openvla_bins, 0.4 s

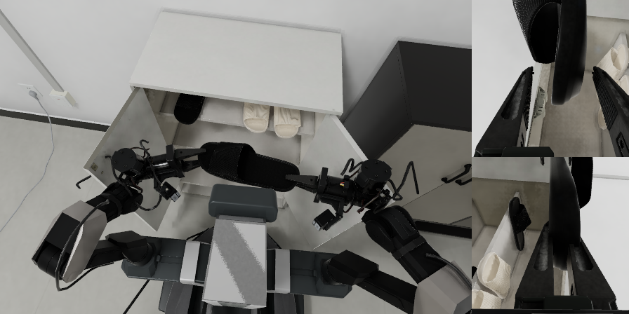R 132 54 658, -95 -20 24, -12 -48 -87, 10. L -86 -2 712, 98 -21 -1, 11 48 87, 50. Camera 576, 2 -46 -89

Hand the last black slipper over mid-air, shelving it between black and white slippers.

128 128 128 129 128 128 0 128 128 128 128 129 129 0
